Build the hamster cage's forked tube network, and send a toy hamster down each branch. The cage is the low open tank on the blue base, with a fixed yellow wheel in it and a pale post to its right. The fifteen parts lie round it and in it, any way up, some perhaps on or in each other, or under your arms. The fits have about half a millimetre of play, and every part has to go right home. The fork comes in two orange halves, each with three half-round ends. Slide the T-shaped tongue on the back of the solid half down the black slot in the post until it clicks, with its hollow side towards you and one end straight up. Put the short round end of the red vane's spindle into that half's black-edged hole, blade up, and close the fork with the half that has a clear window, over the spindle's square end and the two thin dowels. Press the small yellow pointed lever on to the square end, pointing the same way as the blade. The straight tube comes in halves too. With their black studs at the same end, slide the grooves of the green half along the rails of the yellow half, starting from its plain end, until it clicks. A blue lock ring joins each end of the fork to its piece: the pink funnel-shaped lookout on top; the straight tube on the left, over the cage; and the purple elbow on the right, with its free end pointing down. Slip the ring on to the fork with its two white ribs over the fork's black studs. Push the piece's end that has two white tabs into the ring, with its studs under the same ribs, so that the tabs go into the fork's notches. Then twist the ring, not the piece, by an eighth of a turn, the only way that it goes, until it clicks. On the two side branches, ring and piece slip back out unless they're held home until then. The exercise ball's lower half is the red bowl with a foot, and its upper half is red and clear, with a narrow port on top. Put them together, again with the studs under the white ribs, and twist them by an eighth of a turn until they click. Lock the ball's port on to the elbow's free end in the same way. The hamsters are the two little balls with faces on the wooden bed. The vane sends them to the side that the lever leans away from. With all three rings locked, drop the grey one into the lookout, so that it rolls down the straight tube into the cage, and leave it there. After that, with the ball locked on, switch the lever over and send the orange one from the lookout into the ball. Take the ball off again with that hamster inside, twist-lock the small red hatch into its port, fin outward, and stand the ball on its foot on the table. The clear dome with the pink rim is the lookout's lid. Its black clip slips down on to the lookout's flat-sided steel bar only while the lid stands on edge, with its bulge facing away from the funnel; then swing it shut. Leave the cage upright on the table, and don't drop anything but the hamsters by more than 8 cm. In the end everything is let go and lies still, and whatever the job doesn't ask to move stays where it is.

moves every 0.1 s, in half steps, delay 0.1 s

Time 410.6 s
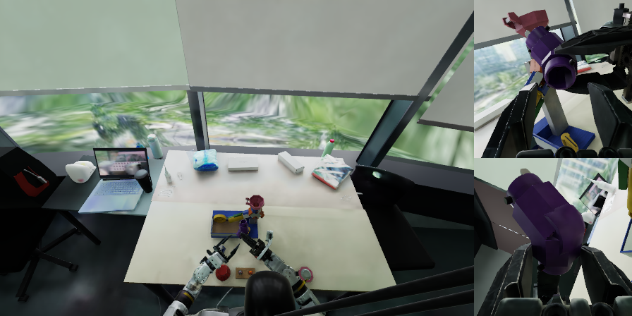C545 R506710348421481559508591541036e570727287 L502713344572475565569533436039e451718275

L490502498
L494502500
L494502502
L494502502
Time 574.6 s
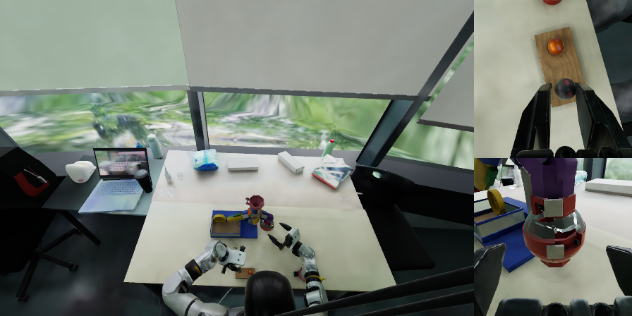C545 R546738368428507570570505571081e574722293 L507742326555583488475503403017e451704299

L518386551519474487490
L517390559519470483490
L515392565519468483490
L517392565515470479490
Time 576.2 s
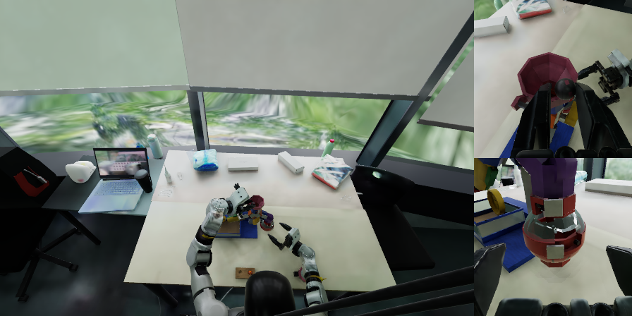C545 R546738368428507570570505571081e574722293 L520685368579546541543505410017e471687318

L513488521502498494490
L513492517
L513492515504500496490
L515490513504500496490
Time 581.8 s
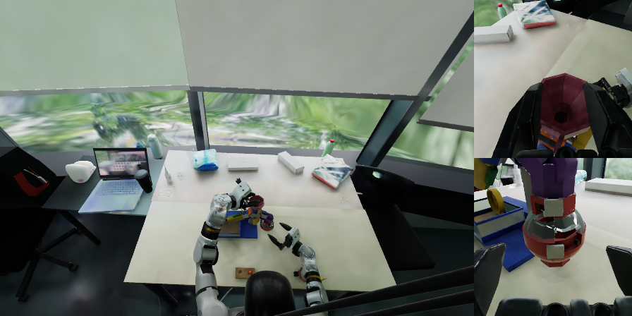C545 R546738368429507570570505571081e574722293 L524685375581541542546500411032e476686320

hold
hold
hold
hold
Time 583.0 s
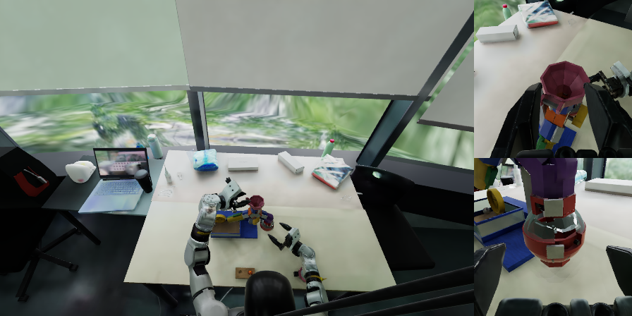C545 R546738368429507570570505571081e574722293 L514678371580542543547502412033e469683317

hold
hold
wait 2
L510466490504488494467
L517432483510474490467
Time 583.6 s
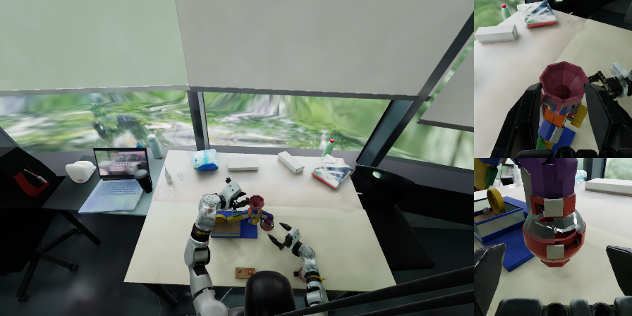C545 R546738368429507570570505571081e574722293 L515678370580541543547501412025e470683318

L523432477513464487482
L519452479513460485500
L513484479513460485500
L511504479513460485500
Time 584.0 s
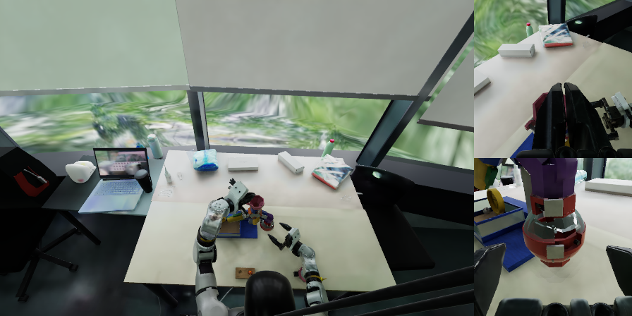C545 R546738368429507570570505571081e574722293 L520668368572530562564504424000e476684320

L523528469513468487500
L527538469515468487500
L517554473516466489500
L511560479516466489500e517596471
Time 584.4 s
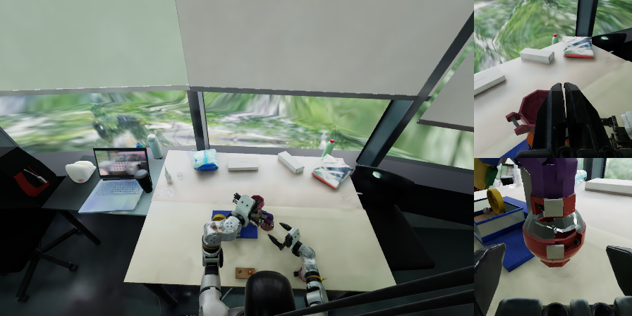C545 R546738368429507570570505571081e574722293 L525674364559520578579503439000e481696319

L505548486514472491500e493572470
L513550485514478493500
L515560487514478493500
L514556489512480495500
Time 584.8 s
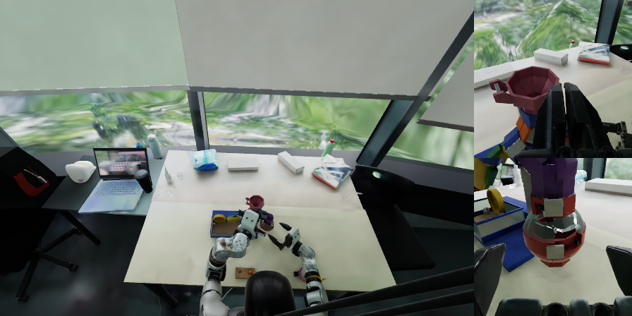C545 R546738368429507570570505571081e574722293 L527685361547513588588501453000e483711314

L510552490514482495500
L512558489512484493500
L510542492508488496500
L510532492510490498500
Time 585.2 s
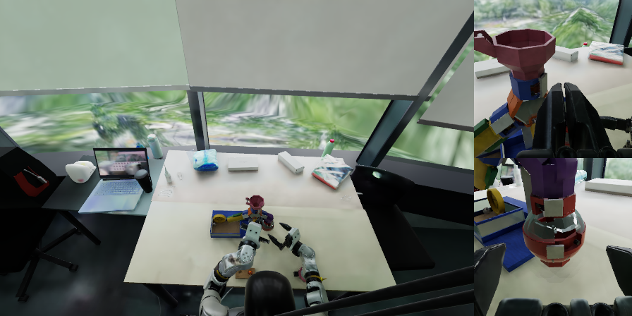C545 R546738368429507570570505571081e574722293 L528697360537508593593500463000e482722305

L508538492508492498500
L506546492506490498500
L504528496504494498500
L504522496504494498500
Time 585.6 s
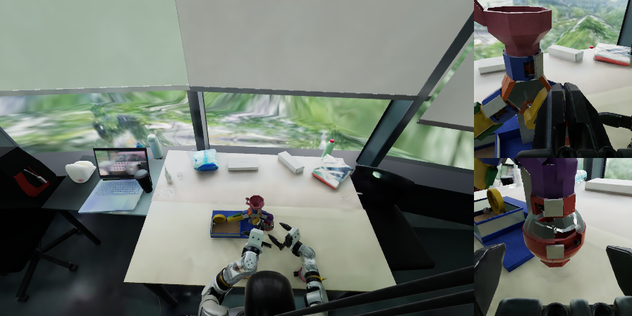C545 R546738368429507570570505571081e574722293 L529703359532504595595500467000e481726299

L502524496
L500526496502494500500
L502522496
L502520496502496500500
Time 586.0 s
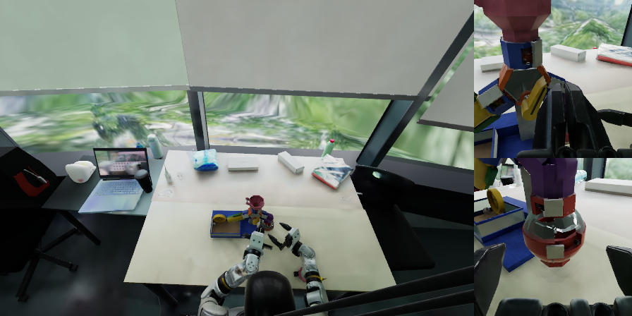C545 R546738368429507570570505571081e574722293 L530707359530502595595500470000e481727297

L502520494
L502520494502496498500
L502518494
L500512496
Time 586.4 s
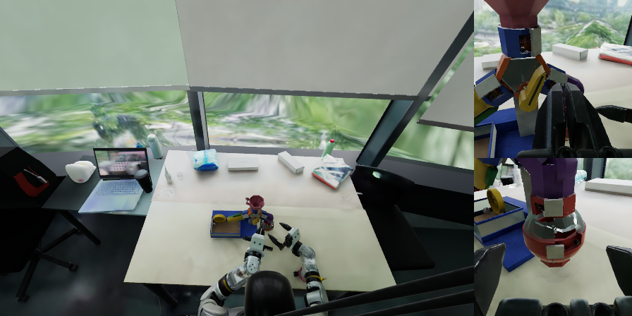C545 R546738368429507570570505571081e574722293 L530710358528501596596499472000e480728295

L500506496
L500504496
L500504496
L500504496
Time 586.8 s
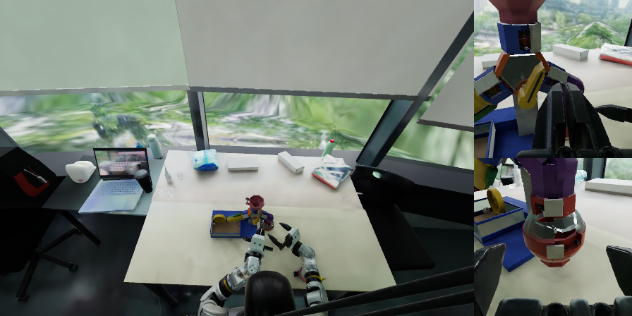C545 R546738368429507570570505571081e574722293 L530711358528501596596499472000e481729294

L500504496
L500504496
L500502494
L500502494
L500502494
L500502496
L500502496
L500500496
L500502496
L500502496
L500500496
L500500496
L500500496
hold
hold
L500500496
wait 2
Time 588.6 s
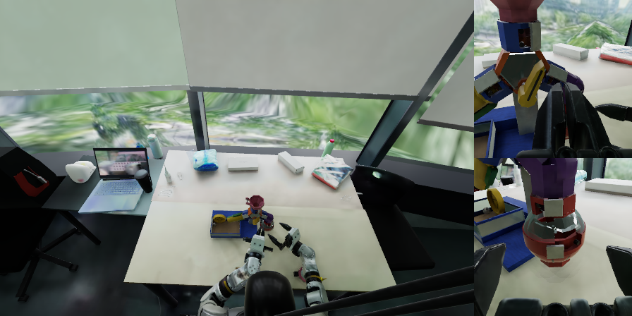C545 R546738368429507570570505571081e574722293 L530711358528501596596499472000e481729294

hold
hold
L505500520500498502500
L510500542
L509502556498498504500
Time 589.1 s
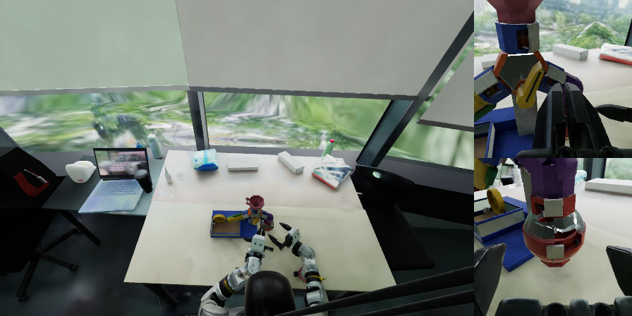C545 R546738368429507570570505571081e574722293 L531711359528501596596500472000e481729295

L503504556
L488504537
L475502519
L470498507
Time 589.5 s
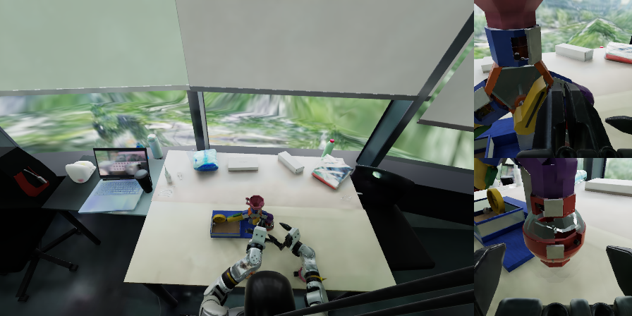C545 R546738368429507570570505571081e574722293 L531711367527502596596502473000e483726299

L470494503
L476496501500500498500
L482496501
L488496503
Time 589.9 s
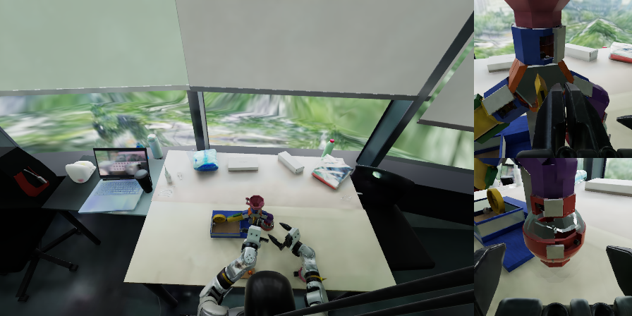C545 R546738368429507570570505571081e574722293 L527711367527502596596501473000e479727298

L494496502
L500498492
L505498484
L501498476
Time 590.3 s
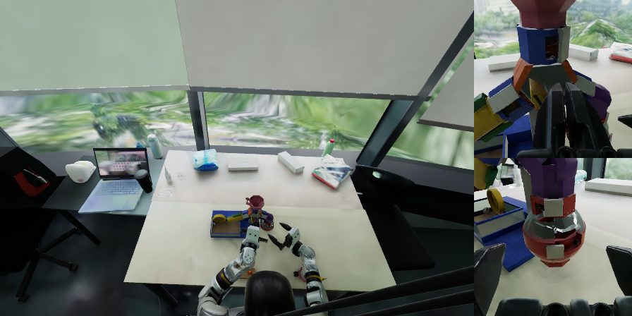C545 R546738368429507570570505571081e574722293 L526711366527502596596501473000e479727297

L497500476
L495498478
L495498482
L495500484
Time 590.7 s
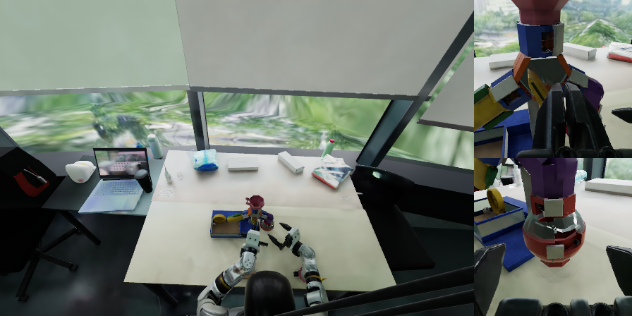C545 R546738368429507570570505571081e574722293 L526711362527501596596501473000e478728295

L495500484
L495500484
L497500488
L498500492
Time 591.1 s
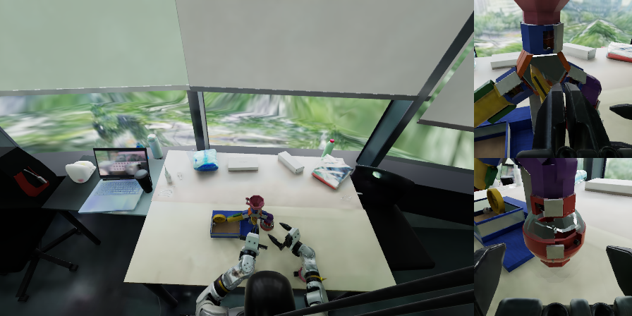C545 R546738368429507570570505571081e574722293 L525710360527501596596501473000e477728294

L500502498
hold
hold
hold
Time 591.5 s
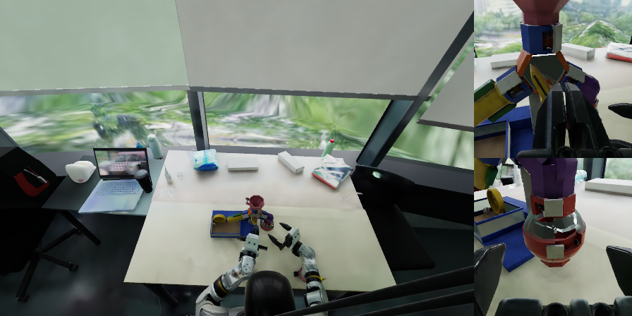C545 R546738368429508570570505571081e574722293 L525710359527501596596501473000e476728293

hold
L496512492494512508540
L491522482491524518540
L491526474489534523532
L495522472489536521513
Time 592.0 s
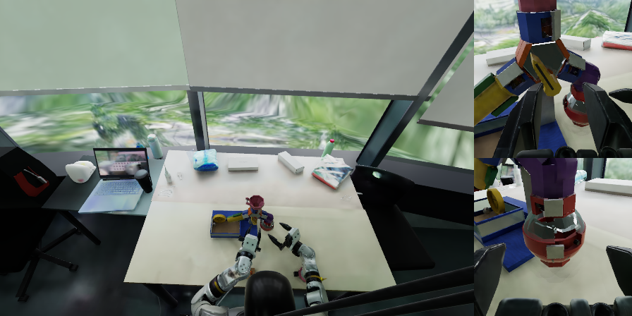C545 R546738368429508570570505571081e574722293 L523714357535507594593507465035e471727293

L495522472487536521500
L495522470487536521500
L495524470487538521500
L495524470487538521500
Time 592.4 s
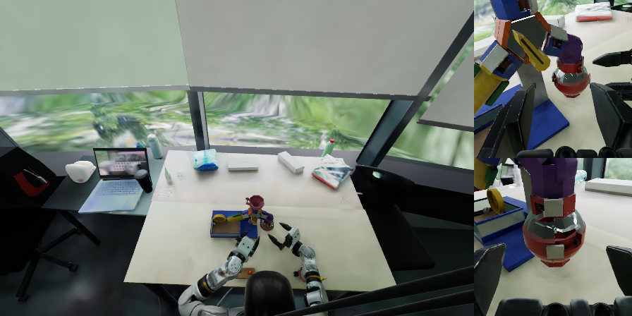C545 R546738368429508570570505571081e574722293 L522719352553520583581516444043e461722292

L493524472487536521500
L491522474487536521500
L491522474487534521500
L489524479487534521500
